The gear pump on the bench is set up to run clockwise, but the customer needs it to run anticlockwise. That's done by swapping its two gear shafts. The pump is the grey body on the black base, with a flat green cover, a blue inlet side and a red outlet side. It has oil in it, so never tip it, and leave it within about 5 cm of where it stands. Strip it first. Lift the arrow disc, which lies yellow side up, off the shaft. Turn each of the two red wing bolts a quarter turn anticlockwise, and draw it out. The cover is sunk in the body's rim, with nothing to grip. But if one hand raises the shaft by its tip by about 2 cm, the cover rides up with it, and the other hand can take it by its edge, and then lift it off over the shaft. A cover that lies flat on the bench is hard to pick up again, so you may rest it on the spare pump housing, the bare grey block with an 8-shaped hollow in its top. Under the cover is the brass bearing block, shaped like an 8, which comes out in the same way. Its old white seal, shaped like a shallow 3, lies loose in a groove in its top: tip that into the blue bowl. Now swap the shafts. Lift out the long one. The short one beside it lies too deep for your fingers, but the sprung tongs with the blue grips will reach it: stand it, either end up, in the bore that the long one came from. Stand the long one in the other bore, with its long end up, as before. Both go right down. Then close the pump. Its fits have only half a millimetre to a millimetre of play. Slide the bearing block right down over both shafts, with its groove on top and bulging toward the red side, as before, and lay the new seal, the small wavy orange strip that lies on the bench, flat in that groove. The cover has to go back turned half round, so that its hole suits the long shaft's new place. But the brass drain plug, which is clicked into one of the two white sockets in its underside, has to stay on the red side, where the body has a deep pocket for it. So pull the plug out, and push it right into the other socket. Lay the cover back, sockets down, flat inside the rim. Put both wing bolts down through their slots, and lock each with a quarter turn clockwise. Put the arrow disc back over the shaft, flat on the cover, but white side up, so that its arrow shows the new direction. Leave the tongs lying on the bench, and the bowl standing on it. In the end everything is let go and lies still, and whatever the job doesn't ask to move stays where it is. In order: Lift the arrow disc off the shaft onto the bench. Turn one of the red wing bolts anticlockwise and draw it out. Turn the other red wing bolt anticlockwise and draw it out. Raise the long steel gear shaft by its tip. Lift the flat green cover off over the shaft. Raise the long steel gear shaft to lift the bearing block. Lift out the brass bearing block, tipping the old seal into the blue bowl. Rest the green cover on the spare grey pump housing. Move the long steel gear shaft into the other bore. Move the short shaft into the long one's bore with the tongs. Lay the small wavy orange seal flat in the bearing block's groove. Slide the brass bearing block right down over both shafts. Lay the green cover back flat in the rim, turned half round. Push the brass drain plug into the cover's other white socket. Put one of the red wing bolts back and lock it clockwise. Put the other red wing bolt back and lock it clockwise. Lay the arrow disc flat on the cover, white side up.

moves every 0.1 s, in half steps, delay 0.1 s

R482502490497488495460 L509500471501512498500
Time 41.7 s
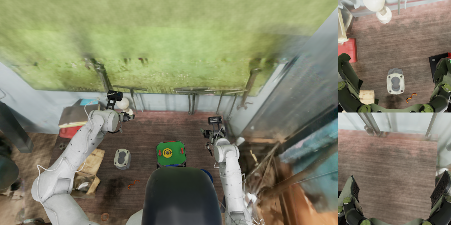C561 R569759376488557581599502513114e588751253 L446726375508583556599501484121e395699280

R463502481491476489460 L519500442504524498500
R469498484492480491467 L515500449503520500500
R471494485495480490486 L516500448503520500500e463478460
R462500480492474488495 L520498438504526498500e457472449
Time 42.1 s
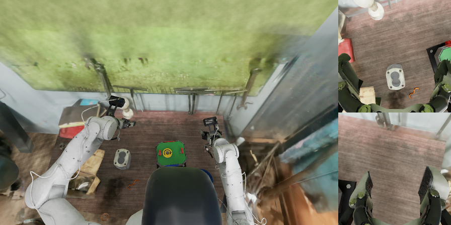C561 R563760373481562576596497527075e590750254 L450726365518581556596499471121e390698275

R468498485495480490500 L510500450504520501500
R469498484495480490500 L514502448503520500500
R463500478491474489500 L521500436504526498500
R471498485492480491500 L515500449504520498500
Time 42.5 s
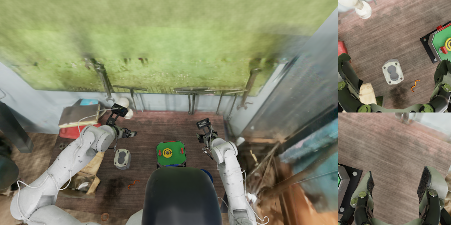C561 R555760368473568568589492544075e592749256 L454726354528579554589500455121e384694266

R469496486494480489500 L515502447503520500500
R462502480492474488500e526478525 L519500436504524498500
R471500485494480492500e530478521 L514500448503520500500
R475502486494480489500 L514502448503520500500
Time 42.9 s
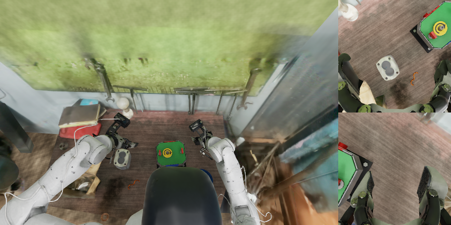C561 R548760365468573560581489557075e595746261 L457726343536578551581500442121e379691257

R463502481492474488500 L521500436504524498500
R469500484492480491500 L515502447503520500500
R465498482492478491500e523470534 L506502476502508501500
R455500476491470486500e527460542 L500502494
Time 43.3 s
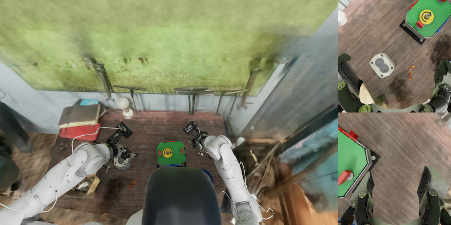C561 R540761360463579549569488571075e596742266 L460726334543576548573501432121e377687250

R457502476490468481500
R453500475490466484500
R447498475491466486500e499462550
R449500476489468485500e501454554
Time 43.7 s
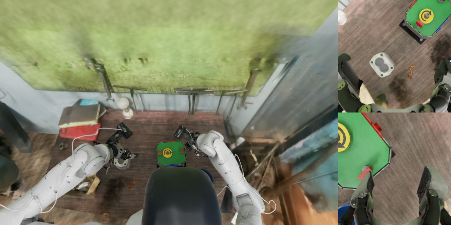C561 R530761354462587533548487587075e597735275 L460726334543576548573501432121e377687250

R458500479489468482500
R452498476490466484500
R449498476490466484500
R452500476490468484500e485428559
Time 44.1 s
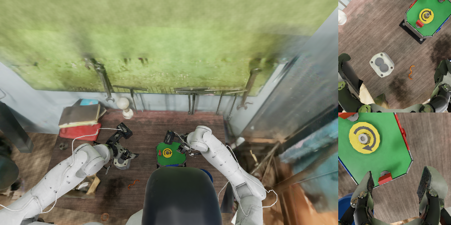C561 R520762348467593516524491597075e596726285 L460726334543576548574501432121e377687250

R475498489495482490500
R480498493497484492500
R472500486494480489500
R466498484492478491500e475454534
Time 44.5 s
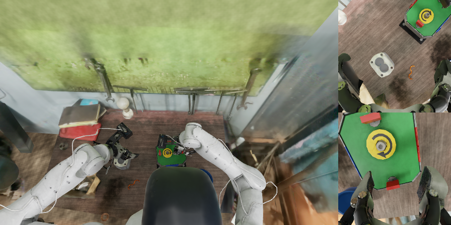C561 R514763344472596507508495600075e593717292 L460726334543576548574501432121e377687250

R484498494498488493500
R490500499500492494500
R485500492497490495500e490466518
R483498493495490496500e490458520
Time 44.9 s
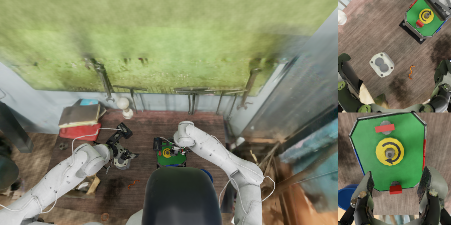C561 R510763342475597501499498600075e590712296 L460726334543576548574501432121e377687250

R490498499500492494500
R490500496498492496500
R488500492497492497500e491468513
R488500495498494496500e492458515
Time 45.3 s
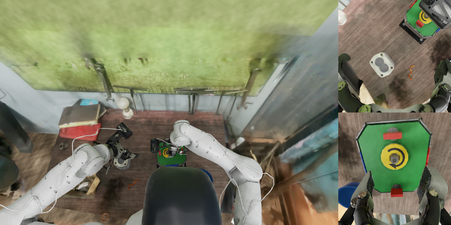C561 R507763341477597498493501600075e588706299 L460726334543576548574501432121e377687250

R494498500500494494500
R496498499
hold
hold
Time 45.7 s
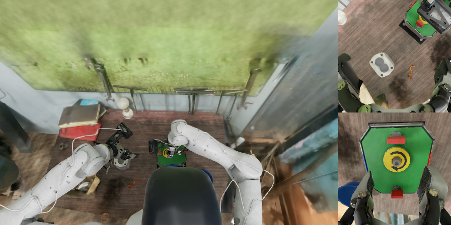C561 R507763341479598497491501600075e586702300 L460726334543576548574501432121e377687250

hold
R499516502
R499534502
R498546496
R498546496500498500500e499488504
